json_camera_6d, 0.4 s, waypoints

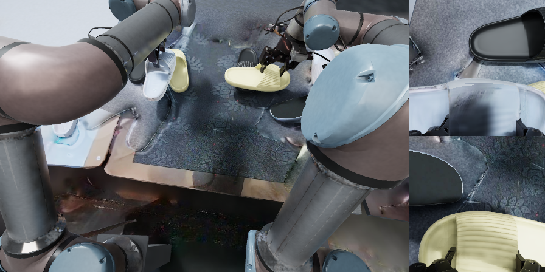R 253 -244 814, -22 43 87, -98 -9 -19, 71. L -177 -305 858, -1 54 84, 19 -82 54, 76. Camera 760, -1 -44 -90
{"right": {"position": [0.253, -0.244, 0.814], "rotation": [0.003, 0.896, -0.444, -0.977, -0.093, -0.194], "gripper": 0.071}, "left": {"position": [-0.177, -0.305, 0.858], "rotation": [-0.983, -0.161, 0.093, 0.186, -0.824, 0.536], "gripper": 0.076}}

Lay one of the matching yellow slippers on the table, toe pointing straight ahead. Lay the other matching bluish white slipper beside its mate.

{"right": {"position": [0.158, -0.142, 0.802], "rotation": [0.793, 0.542, -0.277, -0.595, 0.594, -0.542], "gripper": 0.031}, "left": {"position": [-0.333, -0.236, 0.857], "rotation": [-0.994, -0.092, 0.060, 0.110, -0.834, 0.541], "gripper": 0.036}}
